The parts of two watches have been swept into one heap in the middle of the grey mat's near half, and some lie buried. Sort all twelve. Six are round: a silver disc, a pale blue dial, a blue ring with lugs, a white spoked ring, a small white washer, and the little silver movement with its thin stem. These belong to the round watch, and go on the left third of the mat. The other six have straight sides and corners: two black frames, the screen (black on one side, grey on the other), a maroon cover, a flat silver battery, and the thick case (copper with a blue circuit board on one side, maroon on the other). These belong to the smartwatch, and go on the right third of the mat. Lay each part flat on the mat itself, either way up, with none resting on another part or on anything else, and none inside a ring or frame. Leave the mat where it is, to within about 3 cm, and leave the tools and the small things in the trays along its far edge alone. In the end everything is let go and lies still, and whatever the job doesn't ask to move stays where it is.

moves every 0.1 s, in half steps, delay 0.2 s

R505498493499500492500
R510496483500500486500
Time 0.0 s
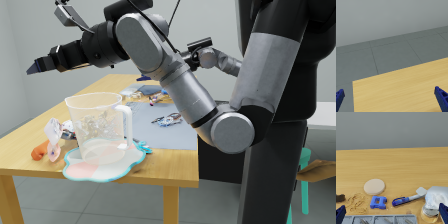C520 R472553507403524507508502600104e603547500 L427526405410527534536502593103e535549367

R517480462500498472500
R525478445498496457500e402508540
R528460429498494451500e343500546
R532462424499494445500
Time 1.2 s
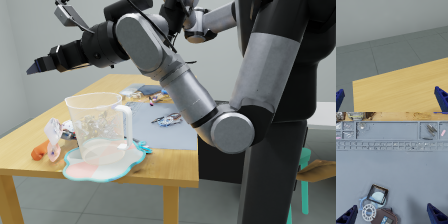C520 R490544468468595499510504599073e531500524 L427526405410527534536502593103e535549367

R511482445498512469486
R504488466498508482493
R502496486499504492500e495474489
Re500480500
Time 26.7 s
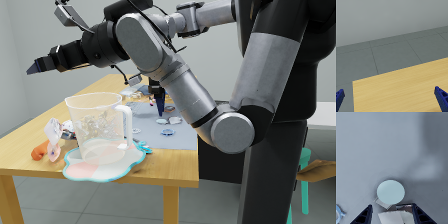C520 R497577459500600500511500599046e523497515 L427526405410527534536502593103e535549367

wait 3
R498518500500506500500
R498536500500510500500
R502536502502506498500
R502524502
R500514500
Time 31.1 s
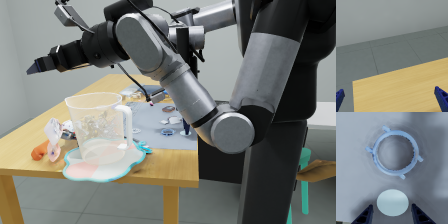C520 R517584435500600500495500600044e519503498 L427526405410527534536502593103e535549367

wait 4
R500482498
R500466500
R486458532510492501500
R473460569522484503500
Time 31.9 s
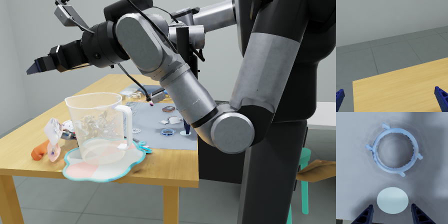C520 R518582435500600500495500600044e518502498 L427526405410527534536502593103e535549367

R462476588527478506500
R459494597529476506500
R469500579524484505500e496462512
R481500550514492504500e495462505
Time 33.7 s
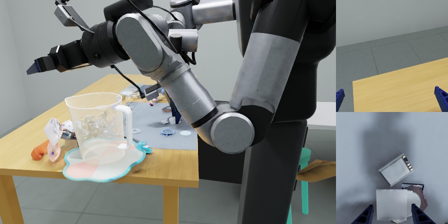C520 R509583458494597523476476594044e517494500 L427526405410527534536502593103e535549367

R500500500500500500489
R500500500500500500492
R500500500500500500492
R500500500500500500492
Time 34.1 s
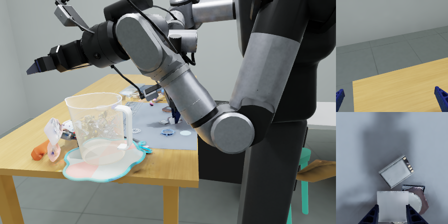C520 R509583458494597523476476594032e517492500 L427526405410527534536502593103e535549367

R500492500
R500484500
R499466504
R501452506
R506456519482500498490
R512466532465500493490
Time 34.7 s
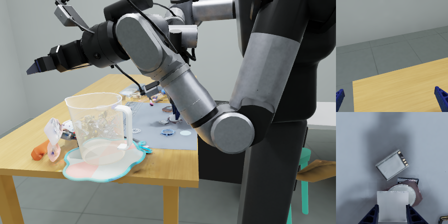C520 R509578459495597524476476594032e518490503 L427526405410527534536502593103e535549367

R513480536467502492490
R513488526474502495490
R508496513486500496490
R504500503
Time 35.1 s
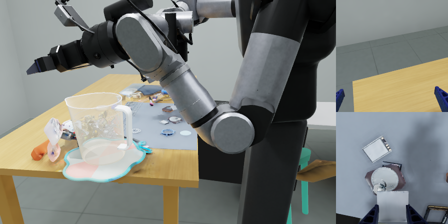C520 R511573464499600506476494597032e524486518 L427526405410527534536502593103e535549367

hold
hold
hold
R506500517500496500490
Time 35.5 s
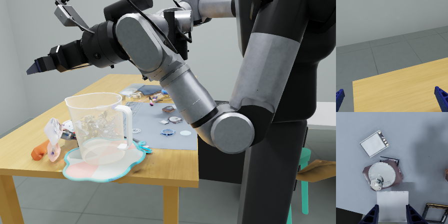C520 R512572466500600500475500597032e528485524 L427526405410527534536502593103e535549367

R513500536500492500490
R525500574500486500490
R535502601500480500490
R542504612502480500490
R544504611500478500490
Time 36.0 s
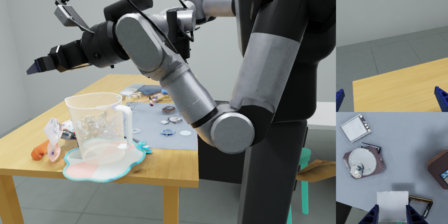C520 R514572474500600499469501595032e533484530 L427526405410527534536502593103e535549367

R538524596500480500490e588496552
R532542581502486500490e570508535
R521548541500494498490
R510548515
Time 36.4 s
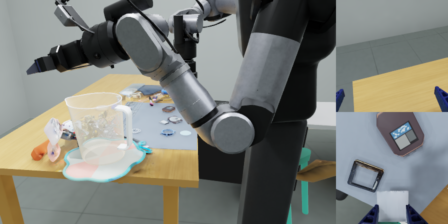C520 R522575498499600500452500588032e553480544 L427526405410527534536502593103e535549367

R504534503
R504520503
R500510502500500500514
R502504502500500500510
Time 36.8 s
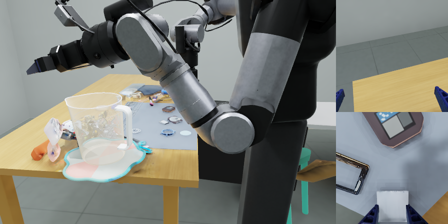C520 R524583502500600500451500587032e556484546 L427526405410527534536502593103e535549367

R502502502500500500505
hold
hold
hold
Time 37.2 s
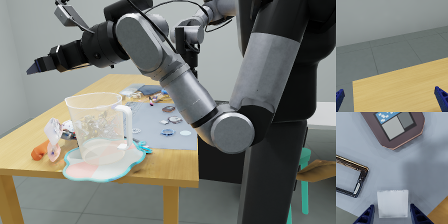C520 R524584502500600500451500587041e555484546 L427526405410527534536502593103e535549367

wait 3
R500482500
R500464498
R475460462500492502500
R455468428500486502500
R442482404500484502500
R437494399500482500500
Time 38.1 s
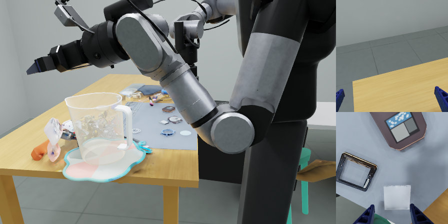C520 R522578497500600500448500586041e552483543 L427526405410527534536502593103e535549367

R437500395500482500500
R437500395500484502500e420540415
R441498399500484502500e433538412
R442498404500484500500
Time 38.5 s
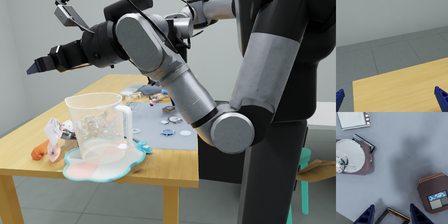C520 R510577476500600500437500578041e533489529 L427526405410527534536502593103e535549367

R455498431500490500500
R470498456500494500500
R486498480
R497498492
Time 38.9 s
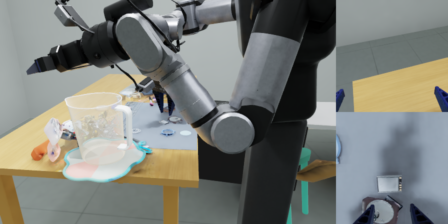C520 R500578459500600500430500571041e523494514 L427526405410527534536502593103e535549367

hold
hold
R500516498
R500534500
R502534500
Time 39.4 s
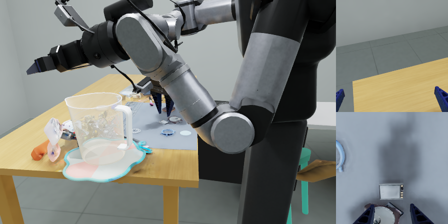C520 R499578457500600500429500571041e521495512 L427526405410527534536502593103e535549367

R502524500
R500514498
R502508498
R500502498500500502479
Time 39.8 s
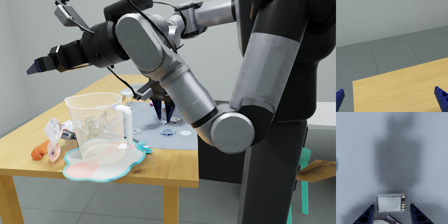C520 R499583457500600500429500571041e522497511 L427526405410527534536502593103e535549367

R500502500500500500479
R502502500498500500489
R502500500500500500492
R500500500500500500492
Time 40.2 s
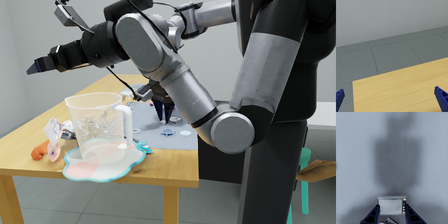C520 R499584457500600500429500571029e522498511 L427526405410527534536502593103e535549367

R500500500500500500492
R500492498
R500484498
R498456514
R496432532
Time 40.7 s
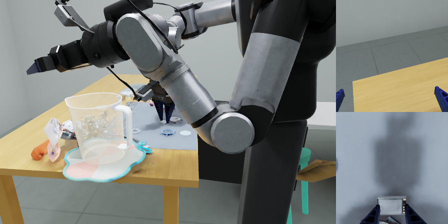C520 R499584457500600500429500571029e522497512 L427526405410527534536502593103e535549367

R493446541
R494472544
R501490526
R501498506
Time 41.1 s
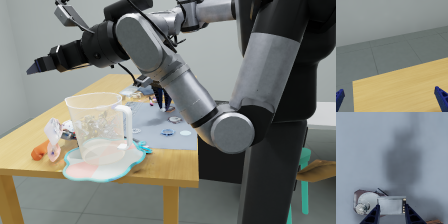C520 R499574464500600500429500571029e524491517 L427526405410527534536502593103e535549367

hold
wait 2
R499500520500508500490
R499500540500514500490
R498500578500528500490
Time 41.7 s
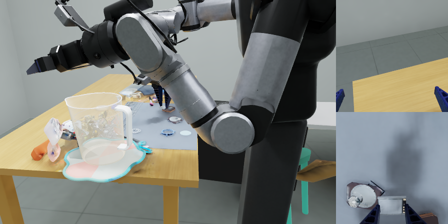C520 R499573467500600500430500572029e526490520 L427526405410527534536502593103e535549367

R496498604498540500490
R496500621500544500490
R496500619500544500490
R496518604500540500490
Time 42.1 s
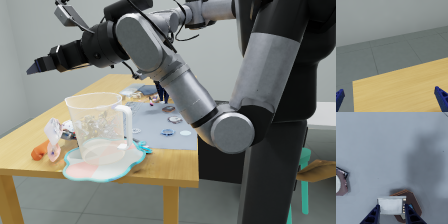C520 R498573484500600500447500585029e534489530 L427526405410527534536502593103e535549367

R496536592500534500490e544520530
R499548552500518500490e524532513
R499548520500506500490
R500532500
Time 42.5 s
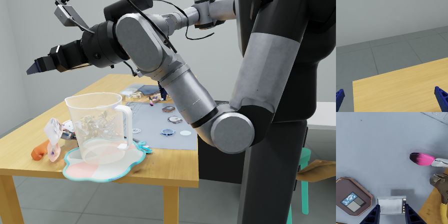C520 R497578504500600500471500596029e543489539 L427526405410527534536502593103e535549367

R502518502
R500508502500500500514
R500504502500500500510
R500502502502500500505
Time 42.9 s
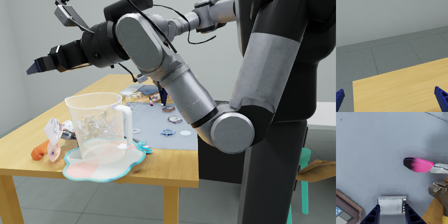C520 R497583505500600500472500596031e544493539 L427526405410527534536502593103e535549367

hold
hold
hold
hold
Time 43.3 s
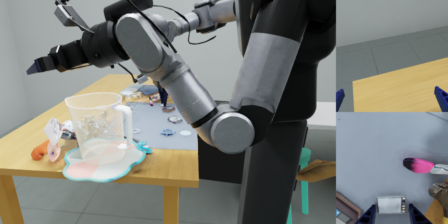C520 R497584505500600500472500596038e544493539 L427526405410527534536502593103e535549367

R500482500
R500466500
R508456471502510500500
R518454440504520501500
R526472407506524503495
R532492393510530503495
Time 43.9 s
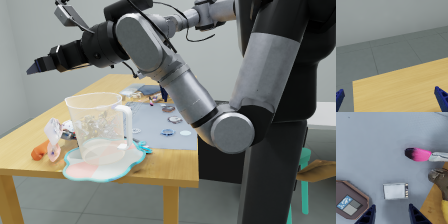C520 R499577502500600502478498598038e543491538 L427526405410527534536502593103e535549367

R539502388510528501494
R536502392510528501500
R534502396508528501495
R533500400508528501500
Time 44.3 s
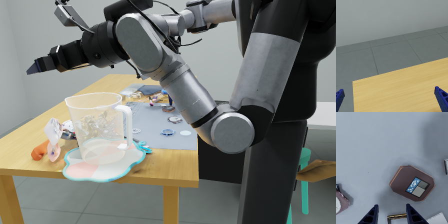C520 R506575480500600509502491600032e533493528 L427526405410527534536502593103e535549367

R524500428506520501500
R514500453504512501500
R504500482504508501500e487488478
R501500494e493484493
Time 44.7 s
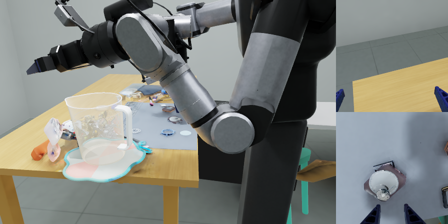C520 R512575462501599514520486597028e524497515 L427526405410527534536502593103e535549367

hold
hold
hold
hold
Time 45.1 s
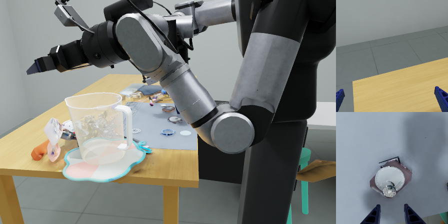C520 R513575460501599515522485596028e522496512 L427526405410527534536502593103e535549367

R500518502
R500538502
R502536500
R502524498
R500514498e496492497
R502508498e496488497
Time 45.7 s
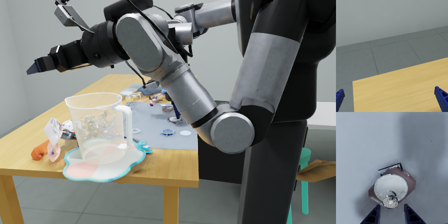C520 R512581461502599515523485596028e522498512 L427526405410527534536502593103e535549367

R500502502500498500481
R500502502500500500481
R500502500500500500491
R500500500500500500491
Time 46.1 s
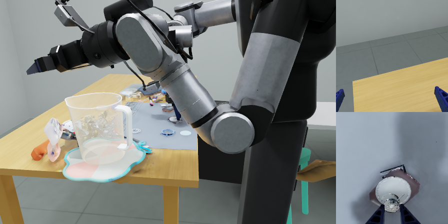C520 R512582461502599515522485596019e522497511 L427526405410527534536502593103e535549367

R500500500500500500491
hold
R500492500
R500484500
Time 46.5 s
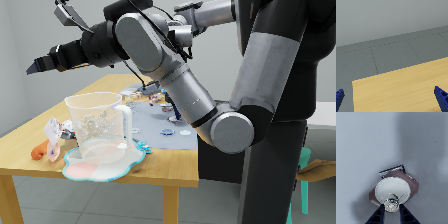C520 R512582461502599515522485596019e522497511 L427526405410527534536502593103e535549367

R496456483492500501490
R494432469486500502490
R489448458481498504490
R488474452477498505490
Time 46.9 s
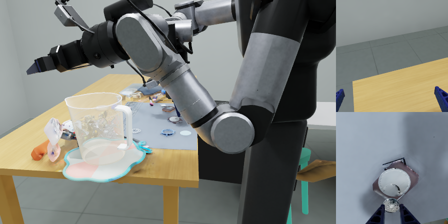C520 R513577459502599511522489597019e522495512 L427526405410527534536502593103e535549367

R496490471486500502490
R499496494
hold
hold
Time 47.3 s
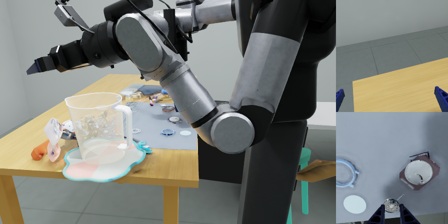C520 R511571452500600500522500598019e522493514 L427526405410527534536502593103e535549367

R498500482
R495500465
R489502434
R483502413
R480504405
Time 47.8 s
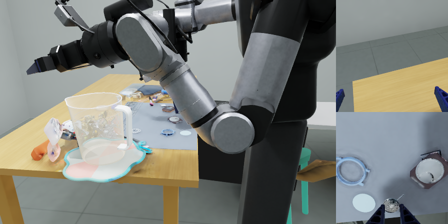C520 R510572446500600500522500598019e520494509 L427526405410527534536502593103e535549367

R478506406
R484526425
R487546446
R493550477
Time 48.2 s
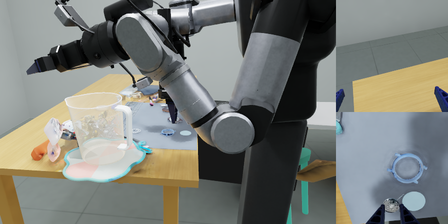C520 R507573427500600499521501598019e516496491 L427526405410527534536502593103e535549367

R499546494
R500530502
R502516500
R500508500500500500514
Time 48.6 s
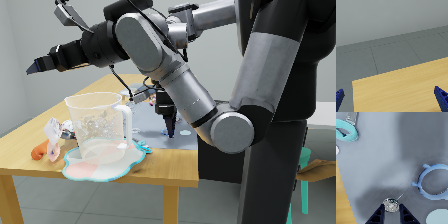C520 R506582422500600500522500598019e516500484 L427526405410527534536502593103e535549367

R500504498500500500509
R500502498500500500505
hold
hold
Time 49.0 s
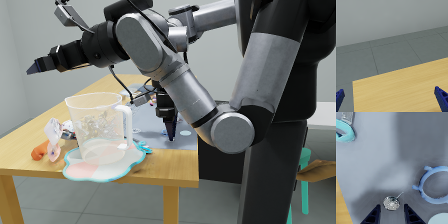C520 R506584422500600500522500598028e516501484 L427526405410527534536502593103e535549367

hold
R500482500
R500464502
R501456540504500501504
R504458579508500501500
R506476608510500501509
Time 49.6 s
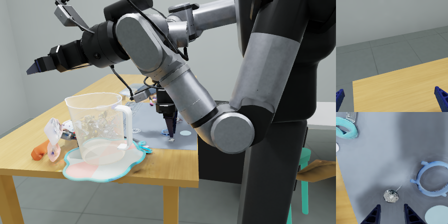C520 R506581422500600500522500598028e516500484 L427526405410527534536502593103e535549367

R511494618512498500507
R514504623514500498510
R513502617512500500507
R509500584508498499505
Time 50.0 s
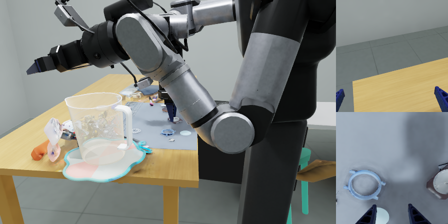C520 R507576446500600509522492597038e518495501 L427526405410527534536502593103e535549367

R507500555506500499500
R505500525
R503500508
hold
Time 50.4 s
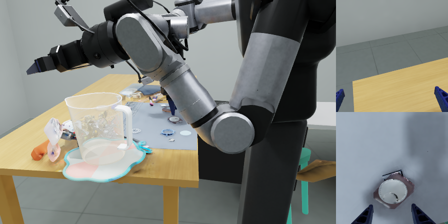C520 R508576461500599514522487597044e521493512 L427526405410527534536502593103e535549367

hold
R500518502
R500536502
R504536501
R502524500
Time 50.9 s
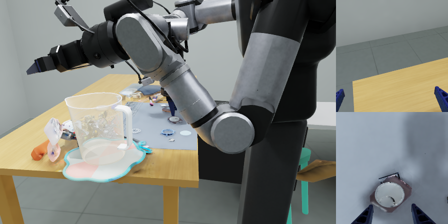C520 R508578462500599514522486597044e522494512 L427526405410527534536502593103e535549367

R500514498
R500508498
R500502500498498500482
R500502500498500500482
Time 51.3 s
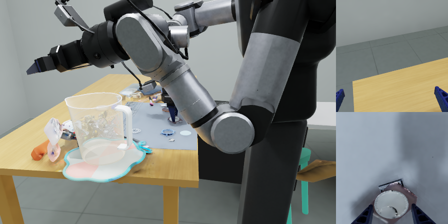C520 R509583462500599515522486596044e522497512 L427526405410527534536502593103e535549367

R500502502500500500490
R500500502500500500491
R500500502500500500491
hold
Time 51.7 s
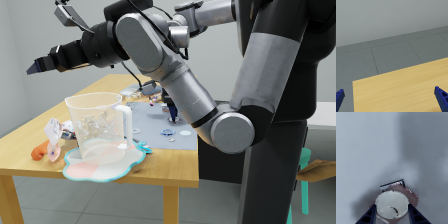C520 R509583462500599514521487597037e522497512 L427526405410527534536502593103e535549367

R500492500
R500484500
R496456485494500499490
R491432473488500500490
R487448462481500504490
R488472456477500503490
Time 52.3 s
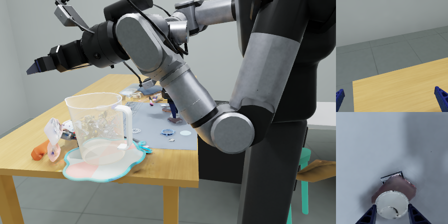C520 R509577460501599511522489597037e522495513 L427526405410527534536502593103e535549367

R496488471486500500490
R499494490
R501498496
R501498496
